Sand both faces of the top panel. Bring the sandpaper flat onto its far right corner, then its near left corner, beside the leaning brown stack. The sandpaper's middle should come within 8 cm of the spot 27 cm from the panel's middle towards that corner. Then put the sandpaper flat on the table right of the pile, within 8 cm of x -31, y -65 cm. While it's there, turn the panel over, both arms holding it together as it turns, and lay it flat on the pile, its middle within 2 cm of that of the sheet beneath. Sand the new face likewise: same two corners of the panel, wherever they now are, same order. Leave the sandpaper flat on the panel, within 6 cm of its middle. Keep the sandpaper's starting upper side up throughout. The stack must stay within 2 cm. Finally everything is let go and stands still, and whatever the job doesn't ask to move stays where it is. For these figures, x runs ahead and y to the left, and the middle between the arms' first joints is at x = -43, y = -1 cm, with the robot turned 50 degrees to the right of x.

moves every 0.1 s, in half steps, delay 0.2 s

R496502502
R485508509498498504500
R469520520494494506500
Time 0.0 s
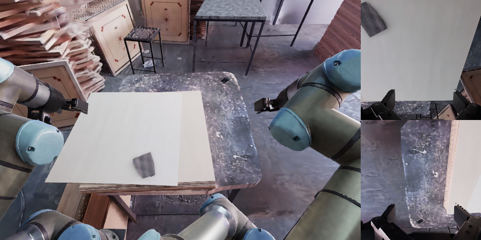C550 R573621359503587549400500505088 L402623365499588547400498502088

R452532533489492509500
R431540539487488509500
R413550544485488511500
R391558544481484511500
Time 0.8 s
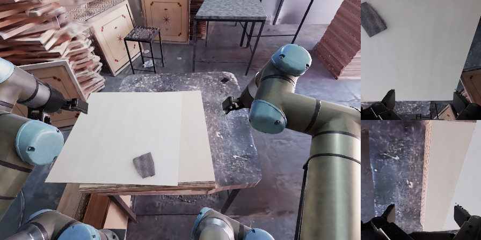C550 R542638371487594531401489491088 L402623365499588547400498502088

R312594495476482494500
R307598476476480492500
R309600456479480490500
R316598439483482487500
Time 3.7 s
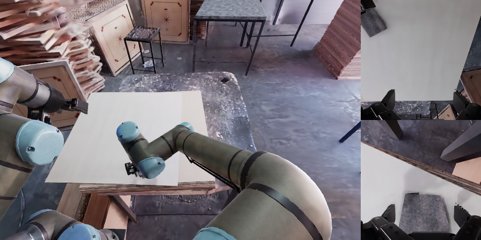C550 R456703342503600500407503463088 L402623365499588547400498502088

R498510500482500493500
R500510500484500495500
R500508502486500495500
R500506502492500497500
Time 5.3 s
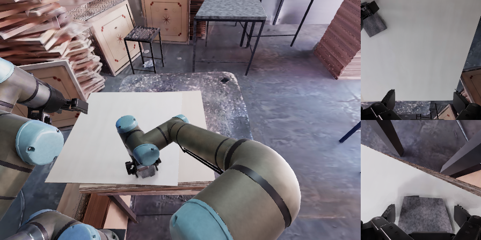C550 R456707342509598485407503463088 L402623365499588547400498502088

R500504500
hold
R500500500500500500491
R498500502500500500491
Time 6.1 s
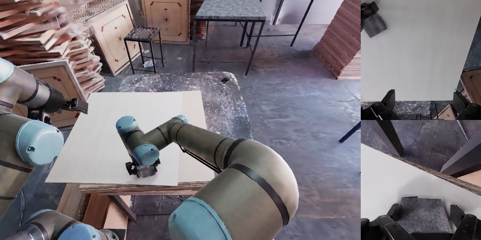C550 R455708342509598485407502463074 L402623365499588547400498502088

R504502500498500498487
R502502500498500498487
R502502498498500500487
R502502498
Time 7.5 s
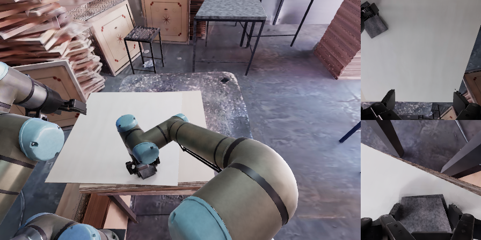C550 R456707343510598483407503463074 L400626366505589546400503503087

R504500532494502500490 L482522505497502488500
R504500532494502500490 L482520503497502490500
R504500532494500498490 L482520503497502490500
R504500532494500498490 L482520505497504490500
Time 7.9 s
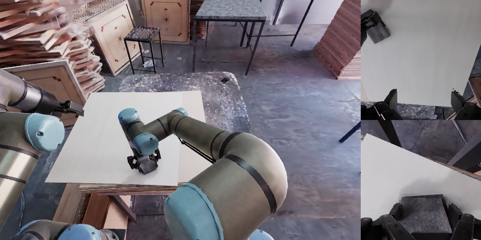C550 R457707349510597479407502464074 L397629366511589544401510505083

R504500528496502498490 L484518505497502490500
R504500528 L484518503497502490500
R504500530 L484518503497502490500
R504500534 L484520503497502490500
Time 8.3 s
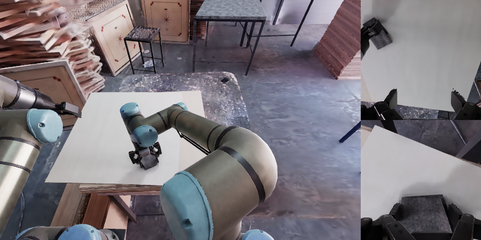C550 R458707354511596476407502464074 L394632367518589542402517506083

R506500534498502500490 L484520505497502490500
R504500532 L484520505497502490500
R504500532 L482520505497502490500
R504500532 L482520503497502490500
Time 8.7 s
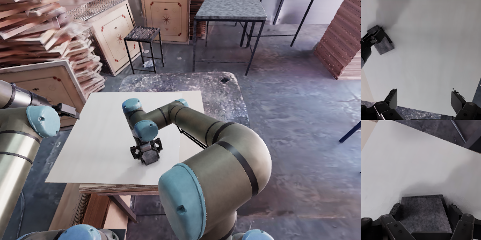C550 R458707360511596475406502465074 L391636368524588540403524507083

R506500532500502500490 L482518503497502490500
R506500532 L484516505499504490491
R504500532 L484516505499502490491
R504500534 L482516505497502490492
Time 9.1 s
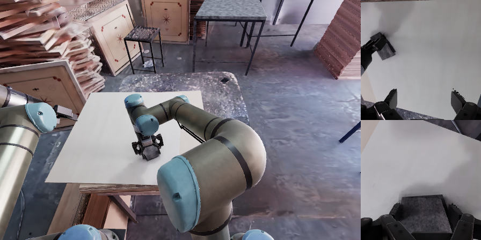C550 R459707366511596475406502466074 L387639368531587538405530508082

R504500532500502500490 L482518505497502488500
R506500534 L482518505497504488500
R504500532 L484518503497502490500
R504500534500502500490 L484518503497502490500
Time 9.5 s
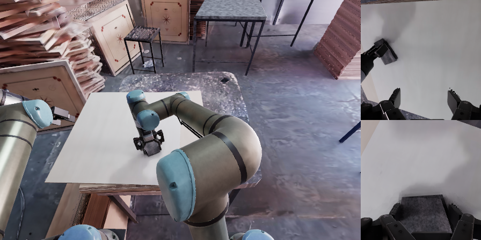C550 R460707372511596475406502467074 L384643369538585536408537509074

R504500532 L484516505497502490500
R506500532 L482516505499502490500
R506500532500502500490 L482516505497502490500
R504500532 L482518503497502490500
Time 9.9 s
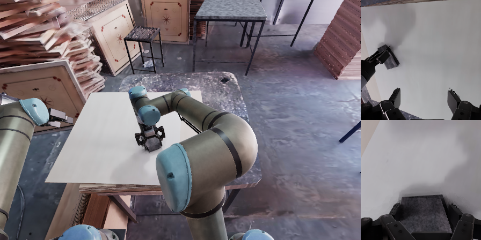C550 R461707378510596475405502468074 L381646370544583534410543510074

R504500532 L482518505497502490500
R504500532 L484518505499502490500
R506502534500502500490 L484518505497502488500
R506502534 L482518503497502488500
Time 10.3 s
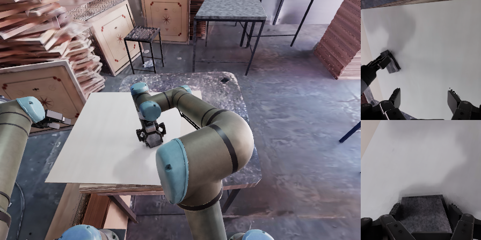C550 R461706383510596475405502469074 L378649370549581532413548510074

R504500532 L482516503497502490500
R504500530500502500490 L482516505499502490492
R504500532 L484516505497502490492
R506500532 L482518505497502490493
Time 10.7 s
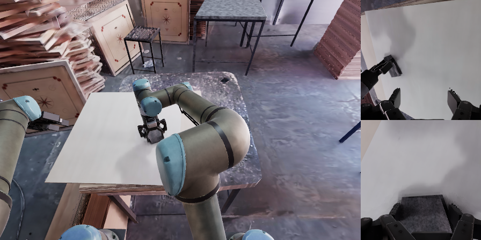C550 R462707389510596475405502470074 L375652371555578530417555510073

R504500534500502500490 L484518505497504490500
R506500532 L482518505497504490500
R504500532 L482518505497502490500
R504500532498502500490 L482518503497502490500
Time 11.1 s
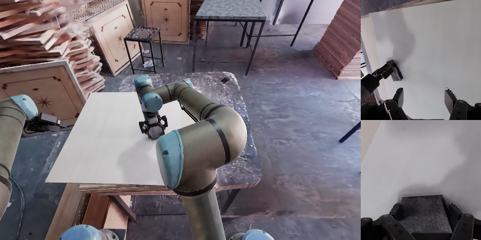C550 R463706395509596475404502471074 L372656372561575527421560511066

R504502532 L484518503499502490500
R506502532 L484516505499502490500
R506500532500502500490 L482516505497502490500
R506500534 L482516505497502488500
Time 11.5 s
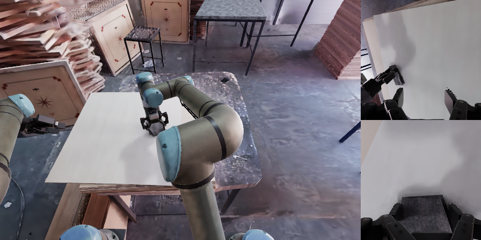C550 R463707401509596474404501472074 L369659372566571525425565511066

R504500532 L482518505497502488500
R504500532500502500490 L482518505497502490500
R504500532 L482518505497502490500
R506502534 L482518503497502490500
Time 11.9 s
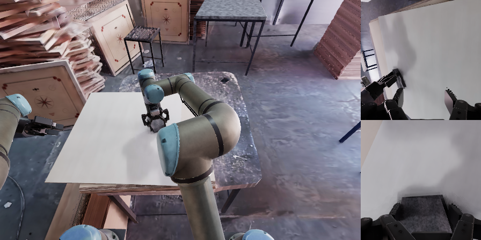C550 R464706407509596474404501473074 L366662373572566522431571510066

R504502532500502498490 L482518505499502490500
R506500532 L482516505497502490492
R504500530 L482518505497502490492
R506500532500502500490 L482518503497502488493
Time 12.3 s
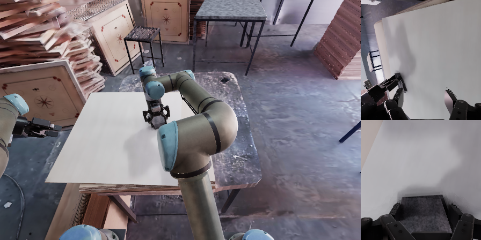C550 R465706413509596474403502474074 L363666374576562520436576510065

R504502532 L482518505499502490500
R506500534 L482518505497502490500
R504502532500502500490 L482518505497502490500
R506500532 L482518503497502488500
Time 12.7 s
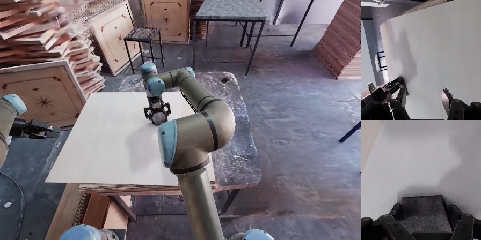C550 R466706419509596474403502475074 L359669374580557518441580509058

R504502530 L482516505499502490500
R504500532500502500490 L482518505497502490496
R504502532 L482518505497502490500
R506500534 L482518503497502488500
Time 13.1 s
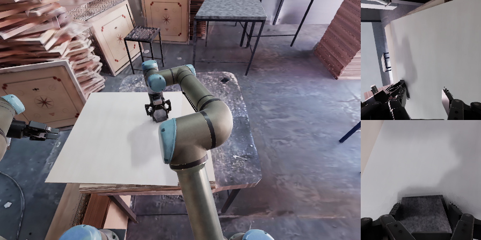C550 R466706425509596474403502476074 L356672375584552516447584509058

R506502532498502500490 L482518505499502490500
R506500532 L482518505497502490500
R506502532 L482518505497502490500
R504500532500502500490 L482518503497502488500
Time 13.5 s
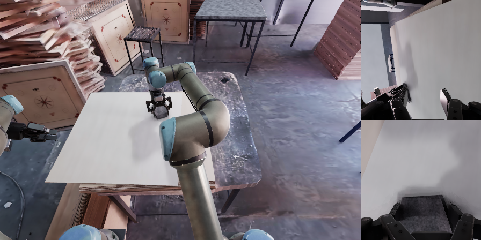C550 R467706431508596473403502477074 L353675376588546514453588508054

R504502532 L482518505499502490500
R504502532 L482518505497502490500
R506502532500502500490 L482518505497504490500
R506502528 L482518503497504490500
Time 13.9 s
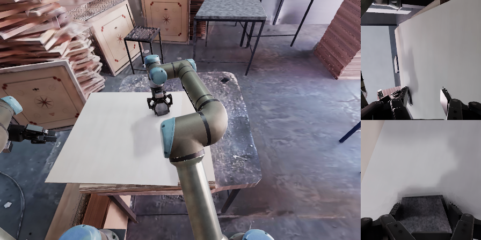C550 R468706437508596473402502478074 L350678376591540512459591507054

R505500520 L482518503497502490500
R501502514 L482518503497502490500
R498500504498502500490 L482520503497502490500
R494502498 L482518505499502490500
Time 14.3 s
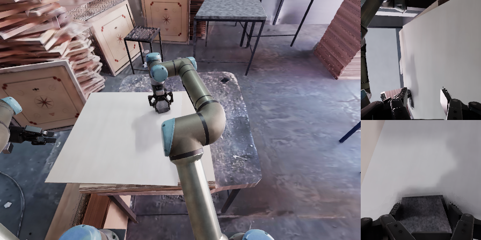C550 R469706441508596473402502479074 L347682377594534509466594505054

R487500487 L482518503497502490492
R479502480 L482518505497502488492
R474498476 L482520503497502488493
R473498478500502500490 L480520505497502488500
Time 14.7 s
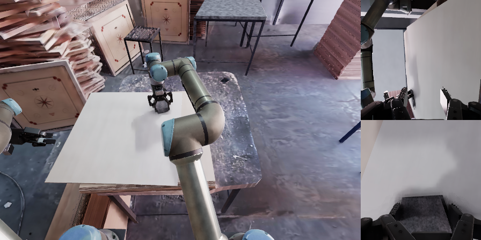C550 R467707439508596472402502480074 L344685378596528507472596504046

R473498478 L480520503497502490500
R475498478500504500490 L482520503497502490500
R475496478 L482520503497502490500
R477496480 L482518505497502490500
